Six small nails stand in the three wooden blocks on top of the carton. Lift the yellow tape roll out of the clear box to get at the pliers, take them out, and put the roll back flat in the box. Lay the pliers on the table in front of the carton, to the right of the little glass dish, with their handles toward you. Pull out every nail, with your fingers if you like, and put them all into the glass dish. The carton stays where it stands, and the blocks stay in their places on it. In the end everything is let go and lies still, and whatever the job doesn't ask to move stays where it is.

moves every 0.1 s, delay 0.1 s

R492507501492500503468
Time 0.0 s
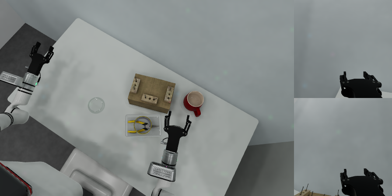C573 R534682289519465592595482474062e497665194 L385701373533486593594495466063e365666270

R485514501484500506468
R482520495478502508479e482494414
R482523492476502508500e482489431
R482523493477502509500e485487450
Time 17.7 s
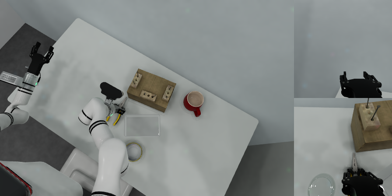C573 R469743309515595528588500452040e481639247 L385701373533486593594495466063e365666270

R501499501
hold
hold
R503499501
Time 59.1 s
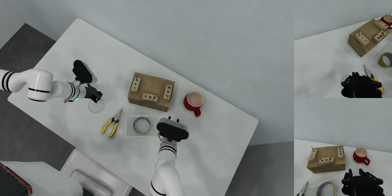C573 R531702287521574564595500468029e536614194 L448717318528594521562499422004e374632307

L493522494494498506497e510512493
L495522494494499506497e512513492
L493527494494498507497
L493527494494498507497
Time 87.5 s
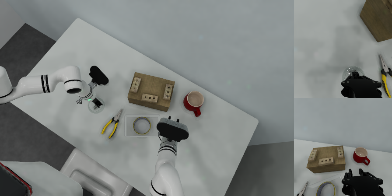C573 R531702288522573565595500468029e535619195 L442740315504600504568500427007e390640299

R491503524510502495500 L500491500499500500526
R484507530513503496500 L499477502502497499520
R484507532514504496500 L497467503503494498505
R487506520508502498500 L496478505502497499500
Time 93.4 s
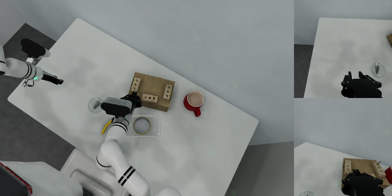C573 R486702316518561577598492484004e512650218 L402709333513597522588500452029e341628301

R471500499494495501497
R472504499494495501497
R467509498492493501497
R460510499491492501497
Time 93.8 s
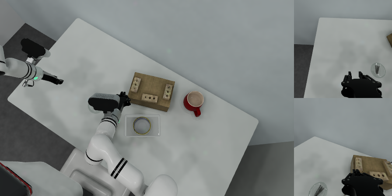C573 R474704316511569572599492493004e508648225 L402709333513597522588500452029e341628301

R472507499493495501497
R474511499493495501497
R472518498492494500497
R465521498491492501497
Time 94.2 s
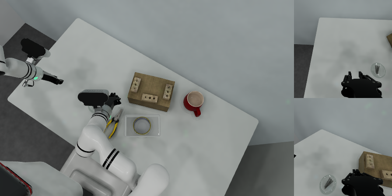C573 R463709316506577564600492501004e503647232 L402709333513597522588500452029e341628301

R474514498494494502497
R476515498494495501497
R473521498492494501497
R466523498491493502497e481489519
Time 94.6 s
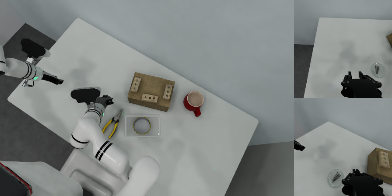C573 R453716315499583556599493511004e497645237 L402709333513597522588500452029e341628301

R475515498494495501497e487488516
R479516499495494501497
R480523498493494501497
R481523497493495501497
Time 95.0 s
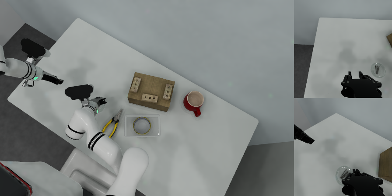C573 R445726315494588546598496520004e490642243 L402709333513597522588500452029e341628301

R481517498494495501497e484491511
R486513497496497501497e488490510
R491509500497497501497
R493511498497497500497
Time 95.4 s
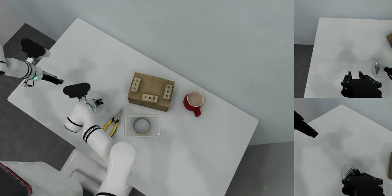C573 R441731315491591541597498524004e485640245 L402709333513597522588500452029e341628301

R494510498497498500497
R492508497498498501497
R494507498498499501497e494494505
R495508498498498500497e493492506
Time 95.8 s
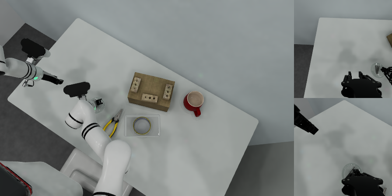C573 R439734314491592538597499526004e482640246 L402709333513597522588500452029e341628301

R496506501498498500497
R496505499
R495503497
R496501498
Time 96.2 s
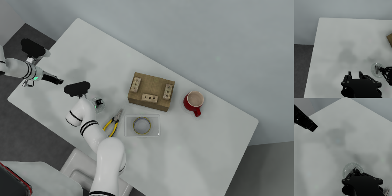C573 R438736315490593536596499527004e480638247 L402709333513597522588500452029e341628301

R498501499
R498501498
R498501498
hold
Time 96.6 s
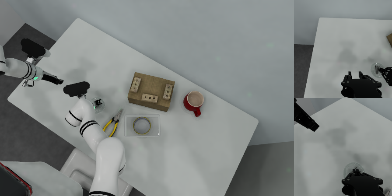C573 R438736314490593536596500528004e479638247 L402709333513597522588500452029e341628301

hold
hold
hold
R501496500500500500525
R501491500500500500525
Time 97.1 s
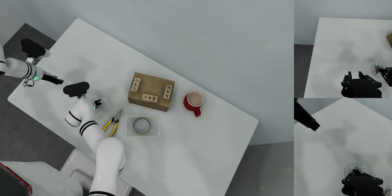C573 R438736314490593536596500528009e481638247 L402709333513597522588500452029e341628301

R509478502504503500518
R516467504509506499500
R532462505512507498500e539481499
R543461506513508498500e542482494
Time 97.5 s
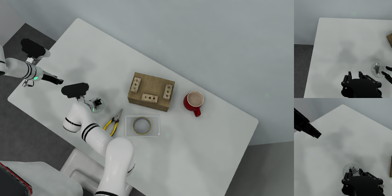C573 R442725314492589546598498520028e490635246 L402709333513597522588500452029e341628301

R552463508513509497500
R553467506513510497500
R547476504511509498500
R542484503510507499500
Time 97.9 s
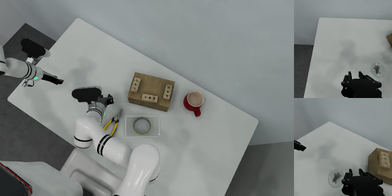C573 R461711316501579561600494506028e504631242 L402709333513597522588500452029e341628301

R539488502509506499500
R526493501505504499500
R526496501505505499500
R531496502507506499500
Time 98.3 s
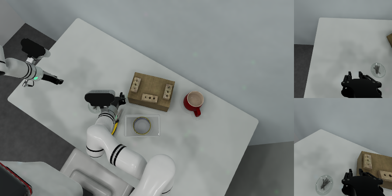C573 R472708317506572569600493498028e512633235 L402709333513597522588500452029e341628301

R540498501508507498500
R526498501505504499500
R525499500505504500500
R531497503508505500500e510514475
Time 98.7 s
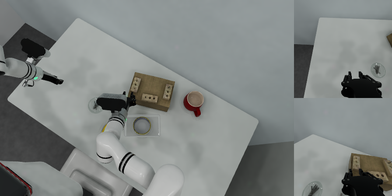C573 R486707318513564575599493489028e517637227 L402709333513597522588500452029e341628301

R540500501508506499500e510516471
R526501499505504499500
R526500500505505499500
R531498502507505499500
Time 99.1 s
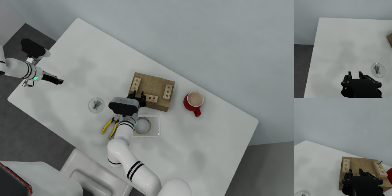C573 R496706318518558580598493483028e519641220 L402709333513597522588500452029e341628301

R539500501508506499500
R526500500505504499500
R525500499504504499500
R530498502507505500500
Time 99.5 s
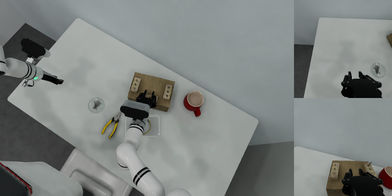C573 R510706319525549583597495474028e520644212 L402709333513597522588500452029e341628301

R540500501508507499500e496514479
R525500500505504499500e496511486
R517505504505504499500
R519504510507505499500
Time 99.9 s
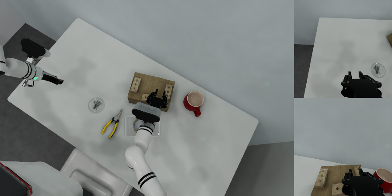C573 R520706320531542585595496468028e519648208 L402709333513597522588500452029e341628301

R520506509506504499500
R514504508504503500500
R509503505503502500500
R504502507503501500500
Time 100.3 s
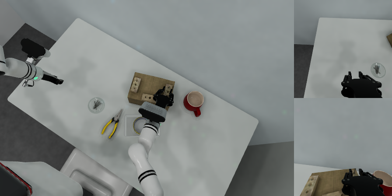C573 R527708323536536586592498462028e514652209 L402709333513597522588500452029e341628301

R503504508502501499500
R502503508502501500500
R500502508502501500500
R502502507502501500500
